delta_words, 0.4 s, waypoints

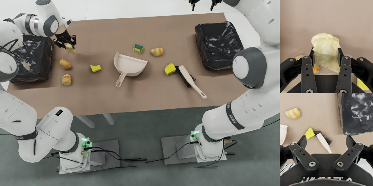R 313 603 735, 5 100 -5, 99 -6 -9, 88. L -473 894 734, -1 100 0, 97 1 26, 45. Camera 974, 0 91 41, 100 0 0

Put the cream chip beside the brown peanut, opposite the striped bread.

L left 48 down 58 away 29 cw 8 tipright 1 close 40
